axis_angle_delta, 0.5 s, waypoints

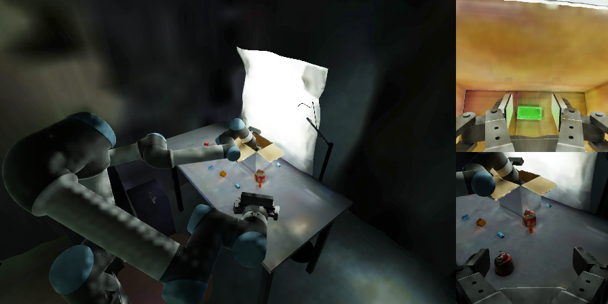R 575 -433 292, 68 61 -41, 67 -74 0, 85. L 1022 23 77, 56 -10 -82, 0 -99 12, 41. Camera 176 -805 873, 49 67 -57, 81 -59 0

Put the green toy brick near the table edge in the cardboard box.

right position: 0.0 -0.1 0.1; rotation: 0.79 -0.44 0.44 0.2; gripper: 8.5
left position: 0.4 0.0 1.3; rotation: 0.05 -0.95 0.29 1.7; gripper: 4.1
